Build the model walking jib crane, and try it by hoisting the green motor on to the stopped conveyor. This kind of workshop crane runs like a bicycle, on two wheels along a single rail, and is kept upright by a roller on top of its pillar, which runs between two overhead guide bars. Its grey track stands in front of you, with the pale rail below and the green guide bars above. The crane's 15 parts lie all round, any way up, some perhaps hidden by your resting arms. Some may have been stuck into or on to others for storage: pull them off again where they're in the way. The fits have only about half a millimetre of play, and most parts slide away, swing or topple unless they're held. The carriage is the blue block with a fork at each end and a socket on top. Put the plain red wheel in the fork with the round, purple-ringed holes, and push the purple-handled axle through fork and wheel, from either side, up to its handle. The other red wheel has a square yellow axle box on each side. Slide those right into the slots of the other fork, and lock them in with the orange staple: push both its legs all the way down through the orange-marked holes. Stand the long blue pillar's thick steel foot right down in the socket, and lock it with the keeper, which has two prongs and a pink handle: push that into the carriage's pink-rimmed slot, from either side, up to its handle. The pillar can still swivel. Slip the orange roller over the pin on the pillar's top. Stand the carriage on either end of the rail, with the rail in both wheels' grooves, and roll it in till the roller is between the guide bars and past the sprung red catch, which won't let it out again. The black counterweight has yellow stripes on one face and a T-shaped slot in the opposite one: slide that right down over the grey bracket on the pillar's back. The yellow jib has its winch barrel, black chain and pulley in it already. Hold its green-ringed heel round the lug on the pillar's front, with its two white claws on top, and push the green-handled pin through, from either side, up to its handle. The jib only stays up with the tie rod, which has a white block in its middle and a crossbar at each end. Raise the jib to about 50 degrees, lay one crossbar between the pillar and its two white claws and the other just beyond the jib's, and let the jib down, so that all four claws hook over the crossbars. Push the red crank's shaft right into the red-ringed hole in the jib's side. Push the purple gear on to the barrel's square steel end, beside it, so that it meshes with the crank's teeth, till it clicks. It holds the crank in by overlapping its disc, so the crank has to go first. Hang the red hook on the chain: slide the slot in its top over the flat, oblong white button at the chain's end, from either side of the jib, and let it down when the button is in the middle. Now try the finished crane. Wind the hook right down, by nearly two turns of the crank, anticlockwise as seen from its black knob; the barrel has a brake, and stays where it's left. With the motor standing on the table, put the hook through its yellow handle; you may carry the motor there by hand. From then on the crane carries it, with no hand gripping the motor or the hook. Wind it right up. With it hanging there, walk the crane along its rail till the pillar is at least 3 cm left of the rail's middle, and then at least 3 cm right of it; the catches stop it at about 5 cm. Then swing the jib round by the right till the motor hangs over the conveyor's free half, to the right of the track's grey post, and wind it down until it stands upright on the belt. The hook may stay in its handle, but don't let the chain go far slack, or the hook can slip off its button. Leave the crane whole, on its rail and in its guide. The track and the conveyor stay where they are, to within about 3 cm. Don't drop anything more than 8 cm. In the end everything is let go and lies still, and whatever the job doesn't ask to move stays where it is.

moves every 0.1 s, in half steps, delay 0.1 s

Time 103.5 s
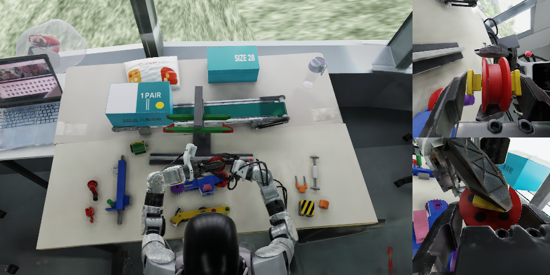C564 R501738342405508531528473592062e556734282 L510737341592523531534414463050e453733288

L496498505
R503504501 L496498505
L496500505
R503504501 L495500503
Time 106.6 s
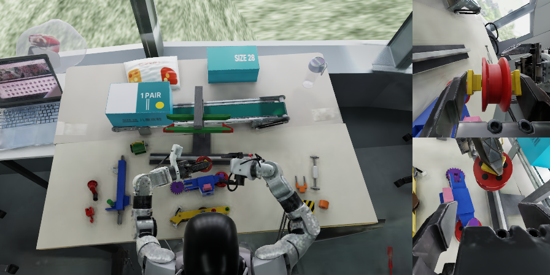C564 R508734335418553522508473596071e567720286 L497735341591522535535414463050e446732286

R490512492488500455500 L459510511497492499490
R493512493488500455500 L459510511498492501490
R493516493488500455500 L458510512498492501490
R493518493489500456500 L459510514498492501490
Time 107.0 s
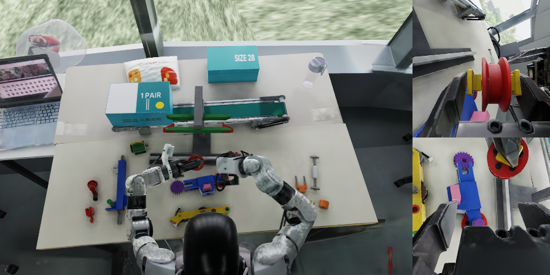C564 R505735333434574516498478598071e563712294 L490736343590522539536414465050e443730285

R491520494489500456500 L458512512498492501490
R493522497489502456500 L459510514498492501490
R494526499491502455500 L459508514498492501490
R496526501491502455500 L459508514498492501490
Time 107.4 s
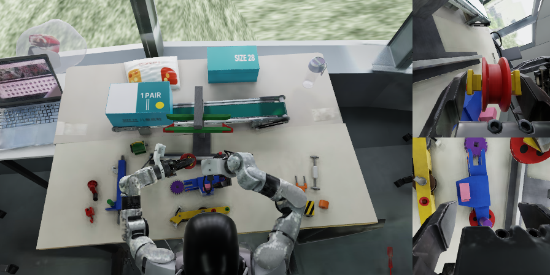C564 R501737331455589508490486598071e555704301 L483737345588522543538413467050e440728285

R494530502492502457500 L458508512498492501490
R494530502494502456500 L459508511499492503490
R495534503494502456511 L464508511499492503490
R496534505496502459511 L468508510498492501490
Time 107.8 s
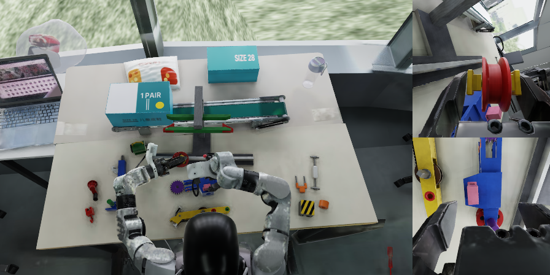C564 R498743328480598501483496599073e543700306 L477738347586522546539413469050e438726285

R501524509499504471506 L477506509
R504518512503504483500 L482504505
R503514515503504491500 L488504504
R499514513503502493500 L488504504
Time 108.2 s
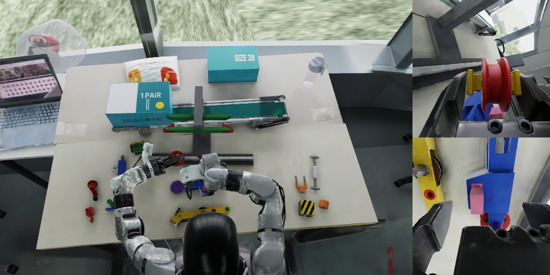C564 R498748327497600497482502598081e534699306 L473739349585522548539413470050e437725285

R500514510504502495500 L490504502
R500512510504502495500e488494501 L488504504
R500512510504502495500e487492499 L490504502499496503490
R499512506 L490504502
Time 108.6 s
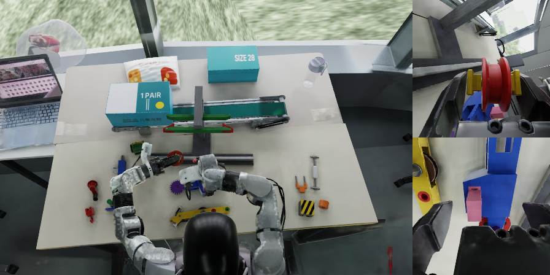C564 R498751328500600498482502598081e533700306 L473739349585522548540413470050e437724285

R497508507 L491502501
R498500508 L494498502
R498498508 L494500502
R497496507 L494500502
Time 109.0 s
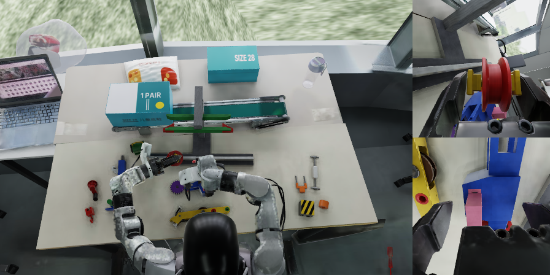C564 R498753328501600497482503598081e532699306 L472739349584523549541413471050e437724285

R498496508 L494500502
R498496508 L493500500
R500496507 L493500500
R499496506 L496500501
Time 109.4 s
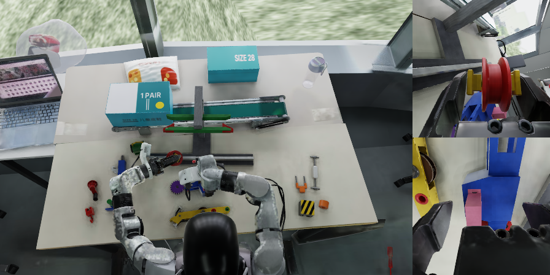C564 R498753328501600497482503598081e532699306 L472739349584523549541414471050e437724285

R499496506
R498496508
R498496508
R500496507
R499496506
R499496506
R498496508
R498496508
R500496507
R500496507
R500496507
R500496507
R500496507
R500496507
R498496508
R500496507
R500496507
R499496506
R500496507
R498510508503502498500
R498522508505502497500
R500518510505502497500
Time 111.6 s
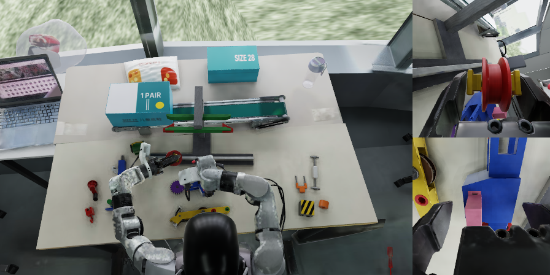C564 R497754328501600497482503598081e531700306 L471739349584523550541414471050e437724285

R501516512506502498500
R501514512
R501516509
R500512510
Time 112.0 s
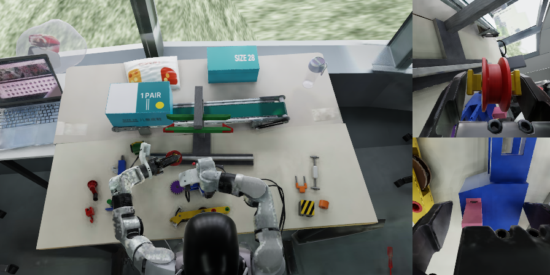C564 R498758328502600497483503599081e530702306 L471739349584523550541414471050e437724285

R500510510
R500508510
R501504509504500499460
R500500507504500499460
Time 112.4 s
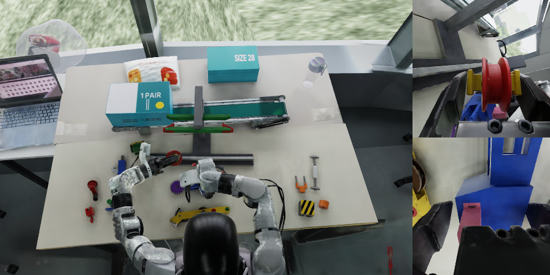C564 R498760328502600497483503599067e530704306 L471739349584523550541414471050e437724285

R500498507504500499460
R500498507503502498460
R500498507502502499460
R500496507503502498460
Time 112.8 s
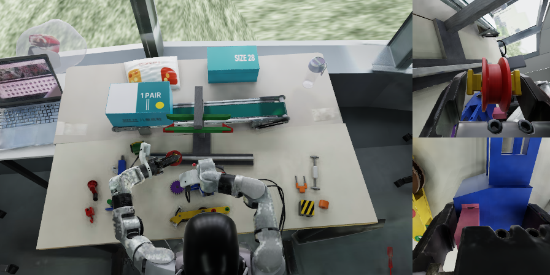C564 R498760328502600498484503599060e530704306 L471739349584523550541414471050e437724285

R500492507
R500486507
R500486507
R498486508
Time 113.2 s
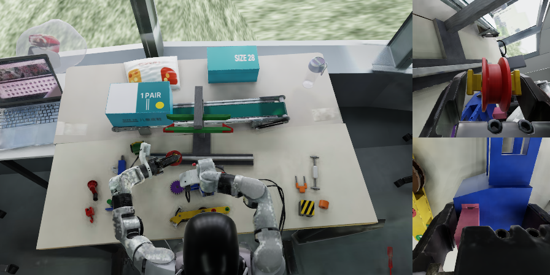C564 R498760328503600497484503599060e530704306 L471739349584523550541414471050e437724285

R497488509
R498488511
R498490511
R498488511
R498488511
R498488511
R500490510
R500490510
R498492508
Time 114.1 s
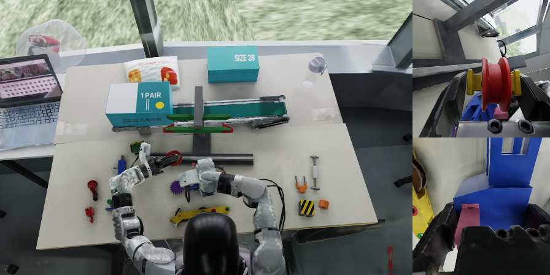C564 R498759328503600498484503599060e530703306 L471739349584523550541414471050e437724285

R498492508
R498492508
R498494508
R498494508
R498494508
R497494507
R497494507
R497494507
R497494507
R497494507
R497494507
R499494506
R498496504
R499498503
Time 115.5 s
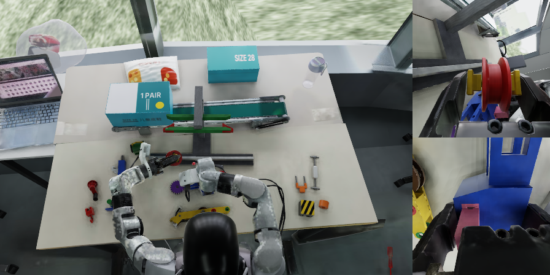C564 R498759329503600499484502599060e530703306 L471739349584523550541414471050e437724285

hold
R512478504502500503490 L512500499502502499490
R525460505 L524500500502502496490
R539460507508512512490 L544496501505504494490
R544474504509518520490 L558494499506506488490
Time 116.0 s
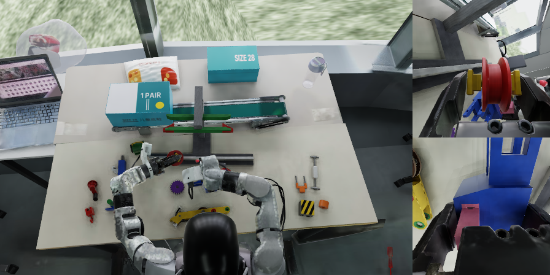C564 R502754330501600502486499599060e536701306 L475739349584522549540413470050e438726285

R547486509514524527490 L566492500506504488490
R543490509517524527490 L570492500505502487490
R540488511518524529490 L573492500504502488490
R539486514518524526490 L570490500503500486490
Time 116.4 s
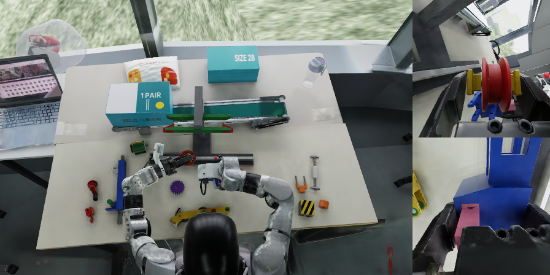C564 R512753332490599510502491600060e548703304 L485739349586516548534412467050e443730285

R522486511514514520490 L549492500502500492490
R517486510513512518490 L542496498502498492490
R518488509511512516490 L540498499500498493490
R524492510511514516490 L545498495499500491490
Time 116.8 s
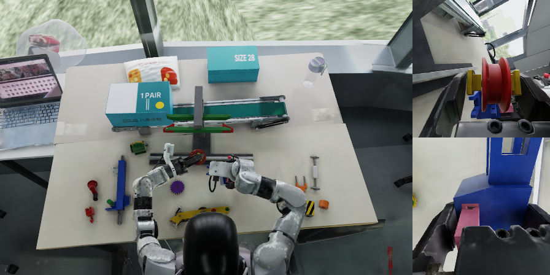C564 R519752334481596520517483597060e558706300 L495739350586511549530410467050e448734285

R513490508509510513490 L532496497
R511490509509508513490 L525500495
R511490509508508512490 L523502494
R515492507508508512490 L521502492
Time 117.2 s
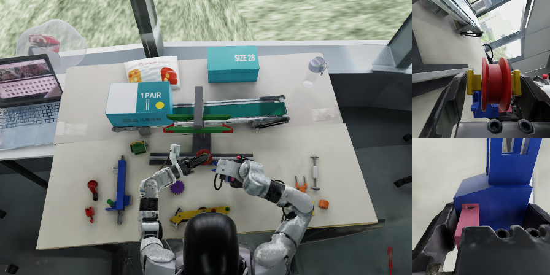C564 R522752335477594525523481595060e562708297 L498738350586510550529410468050e451736285

R510492508508506512490 L521504492
R512492506508506512490 L523504491
R510492508507506510490 L523506491
R508492504507506507490 L520504491
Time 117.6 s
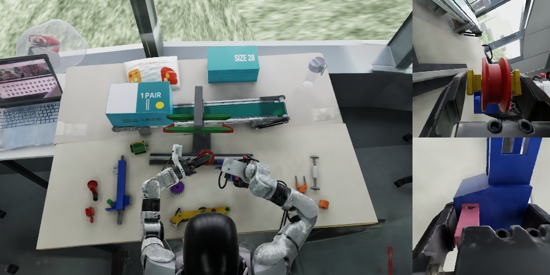C564 R525752336474592529529479593060e565710294 L500739350586509550528410468050e452736284

R502492503506502505490 L516504491
R501494502 L513502494
R499494503 L513502494
R498496501 L513502494
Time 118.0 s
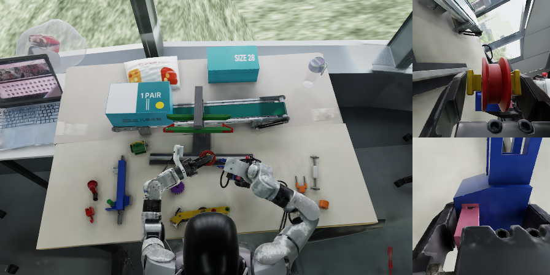C564 R526751336473591531531478592060e566710293 L501739349586509550528410468050e452737284

L513502494
L513502494
L511502495
L507502495
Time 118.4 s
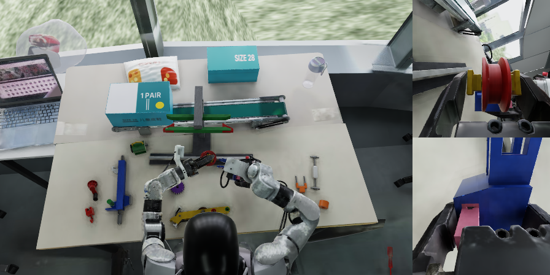C564 R526751337472591531531478592060e566710293 L502739349586509550528410468050e452737284

L505500497
L503500498
L503500498
L503500498
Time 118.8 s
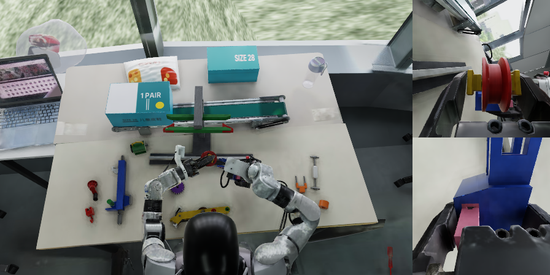C564 R526751337472590532531477592060e566710293 L502739349587509549528410468050e453737284

L503500498
L503500498
L503500498
L503500498
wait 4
L506500498
L510502498
L514502495
L512502496
L509500499
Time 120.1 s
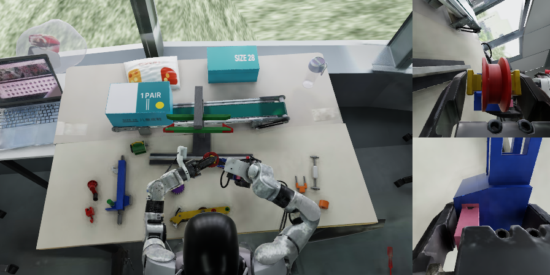C564 R526751337472590532531477592060e566710292 L505740348587509549527409468050e454738283

hold
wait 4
L504502499
L509504499
L510506498
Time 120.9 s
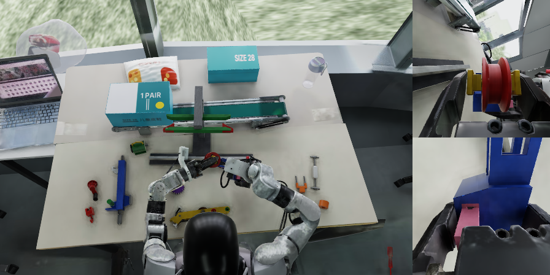C564 R526751337472590532531477592060e566710292 L506740348587508549527409467050e454738283

L510506498
L510508498
L514510495
R496500501 L515510494
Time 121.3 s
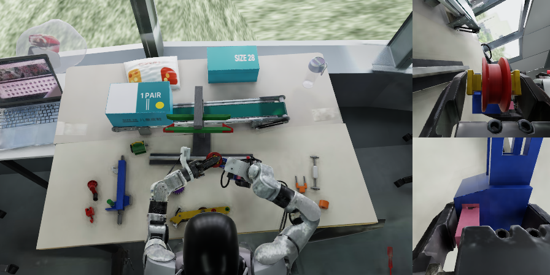C564 R527751337472591532532477592060e566710292 L507740348586508550528410467050e456739283

R494498499 L514512493
R493498500 L513512491
R493498500 L500500500500500500490
R492498498 L500500500
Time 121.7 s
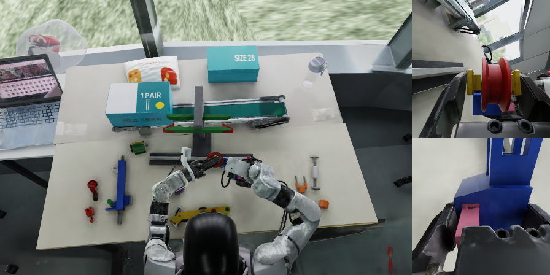C564 R527751337473591532533478592060e566710292 L507740348586508551528410467050e456739283

R492496498
R490496500 L503502498
R490498500 L502500499
R492498498 L499500498
R492498498
R492498498 L499500498
R492498498
R492498498
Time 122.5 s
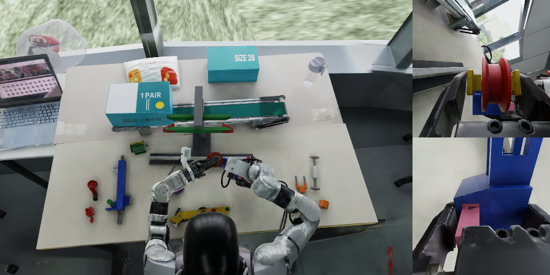C564 R527751337473591532532477592060e566710292 L507740348586507551528410467050e456739283

R493498500
R494498499
R496498501
R496498501
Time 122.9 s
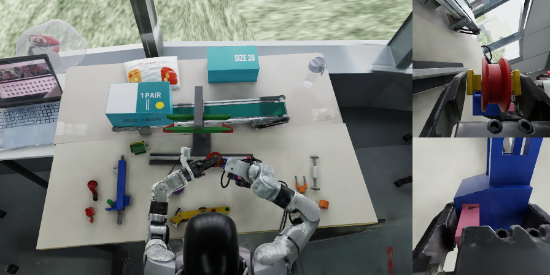C564 R527751336473591532532477592060e566710292 L507740349586507551527410467050e456739283

R496498501
R496498501
R496498501
R496498501
R496498501
R496498501
R496498501 L497500499497504502490
R496498501 L492500498496508505490
L493502497496508505490
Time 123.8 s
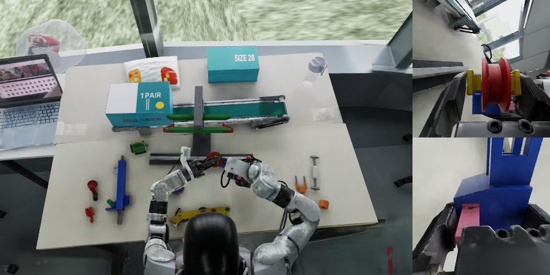C564 R526751337472591532532477592060e566710292 L507740348587508549528410467050e455739283

L498504497
L499504498
hold
hold
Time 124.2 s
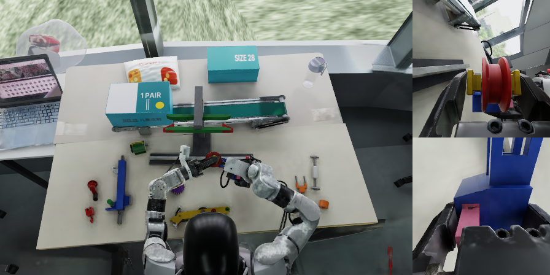C564 R526751337472590532531477592060e566711293 L506740348588510547528410467050e454737285

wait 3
L497504502
L497504502
R504502499 L493504505
R508502502 L490504507
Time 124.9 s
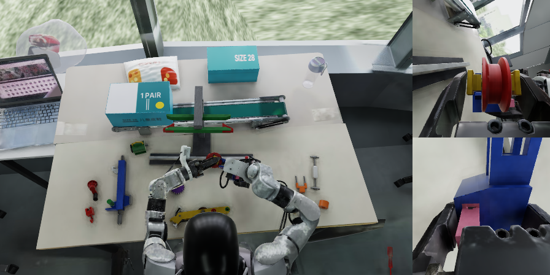C564 R525750336471590532530477593060e566710293 L507740348588510546527409468050e454737285

R507502500 L490506507
R507502500 L488508508
R507502500 L488508508
R507502500 L488508508
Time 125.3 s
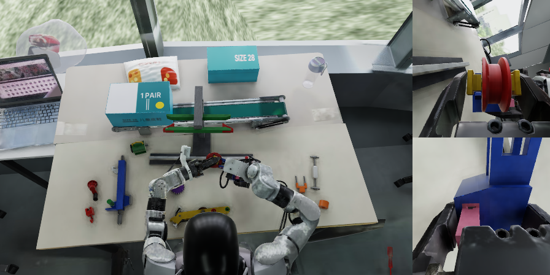C564 R525750336471590532530477593060e566710293 L507740348589509545526409467050e454737285

R507502500 L488506508
R507502500 L488506508
R507502500 L487506506
R507502500 L487506506
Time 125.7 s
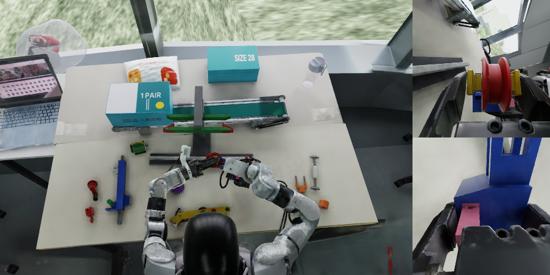C564 R525750337471590532530477593060e566710293 L507740348589509545526409467050e454737285

R507502500 L487506506
R506502501 L487506506
R506502501 L487506506
R506502501 L488504508
R506502501 L488504508
R506502501 L488504508
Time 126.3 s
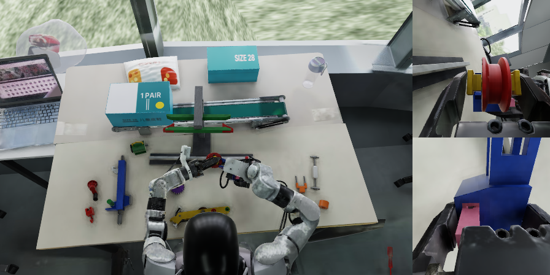C564 R525750336471590532530477593060e566710293 L507741348589509545526409467050e454737285

R506502501 L493504505500494500490
R506500501 L500504500499492498490
R506500501 L498504501499492498490
L502502499499494498490
L506504498
R497498502 L506502498
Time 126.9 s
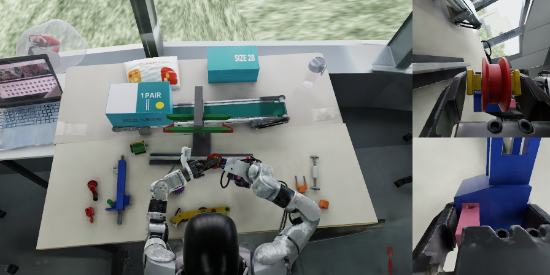C564 R526751336472591531531478592060e566710292 L507741347588509547527409468050e455738284

R497498502 L508504497
L512504496
R496498501 L510504498
L506502498
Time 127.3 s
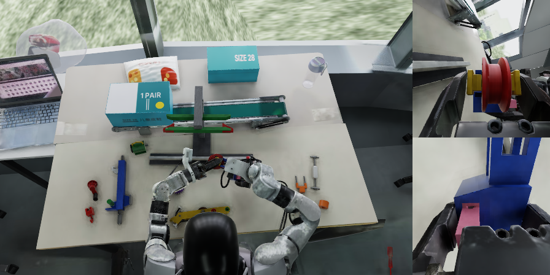C564 R526751336472591532531478592060e566710292 L509742347587509548527409469050e456739283

hold
hold
hold
hold
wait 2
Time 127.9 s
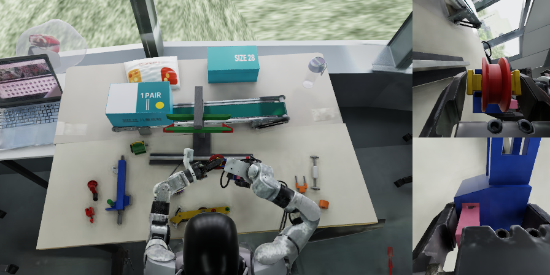C564 R526751336472591532531477592060e566710292 L509742347587509548527409469050e457739283

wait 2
L503500501501500497490
L504498502
L506498501
L507500500
L507500500
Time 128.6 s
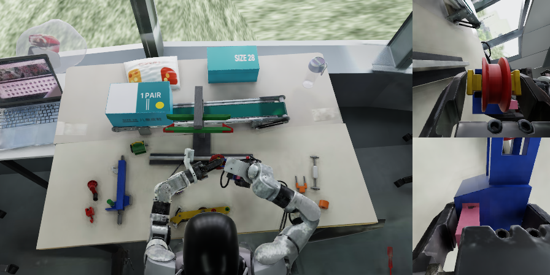C564 R526750337472590532531477592060e566710293 L510742347587508548526409469050e457740283

L507500500
L506500498
L508502497
L510502498
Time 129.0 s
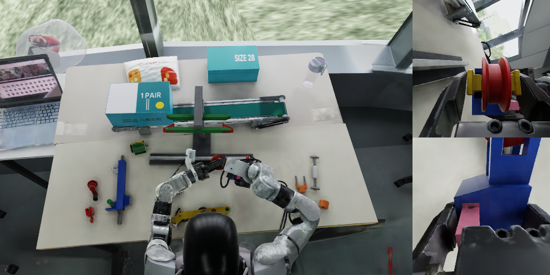C564 R526750337472590532531477592060e566710293 L511742347587508548526409469050e458740283

L515504497
L517504496
L515504494
L514504495
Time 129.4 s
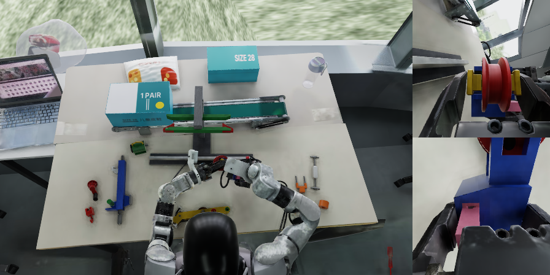C564 R526750336472590532531477592060e566710293 L513743346587508548526409469050e459740282

L517504496
L517504496
L517506496
L517506496
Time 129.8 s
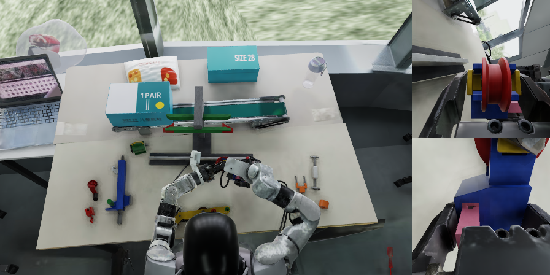C564 R526750336472590532531477592060e566710293 L516744346587508549526409469050e460741282

L517506496
L511504495
L508504494
L508502494
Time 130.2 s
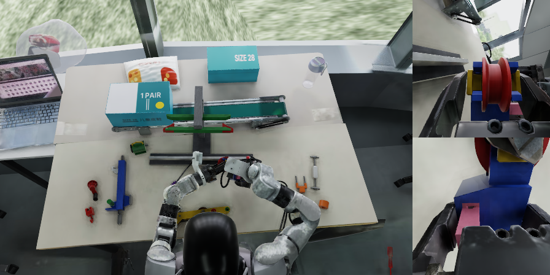C564 R526751336472591532532477592060e566710293 L517745346586508550526409468050e462741281

L507502495
L507502495
L507502495
L507502495
L507502495
L507502495
L507502495
L507502495
L507502495
L507502495
L507502495
L505502497
L505502497
L505502497500502500516
L505502497500502500516
L505500497500502500513
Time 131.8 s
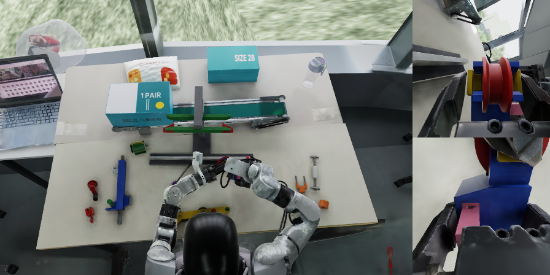C564 R525750336471590532530477593060e566710293 L518745345587508549526409468057e462741281

R516504501498508497490 L495494503
R514504503498508497490 L493494505
R511502502 L493494505
R509502503 L493494505
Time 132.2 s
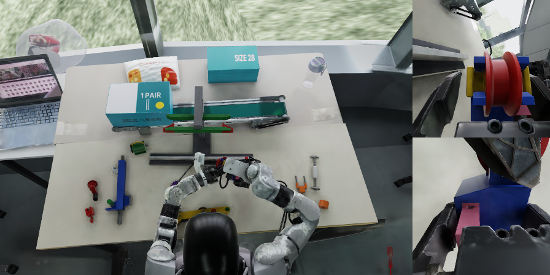C564 R525750336471590531530478593060e566711293 L519746344587509548527409469064e462742281

R507502503 L495492503
R507502503 L495494503
R506502501 L493494505
R506502501 L495492506
